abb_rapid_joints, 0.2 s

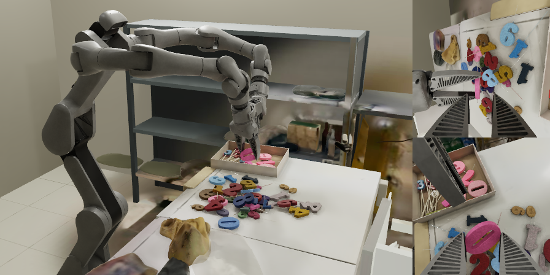R joints 49 -29 -107 -73 65 -49 45, 600 -25 151, 6 40 -91, 93 -35 -10, 63. L joints -46 45 112 -62 35 -62 8, 593 57 197, 13 -75 -65, 6 66 -75, 43. Camera 1018 -1670 832, -32 88 -34, 94 34 0
T_ROB_R: MoveAbsJ [48.7,-28.8,-106.5,-73.0,64.9,-48.9,45.3], vmax, fine, tool0;
T_ROB_R: g_MoveTo 62.6;
T_ROB_L: MoveAbsJ [-46.2,44.8,111.7,-62.1,35.2,-62.3,7.5], vmax, fine, tool0;
T_ROB_L: g_MoveTo 43.4;

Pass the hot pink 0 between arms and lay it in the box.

T_ROB_R: MoveAbsJ [48.9,-27.7,-106.5,-72.3,64.1,-47.8,46.3], vmax, fine, tool0;
T_ROB_R: g_MoveTo 57.9;
T_ROB_L: MoveAbsJ [-45.7,44.3,111.6,-62.0,34.5,-61.6,7.3], vmax, fine, tool0;
T_ROB_L: g_MoveTo 44.8;
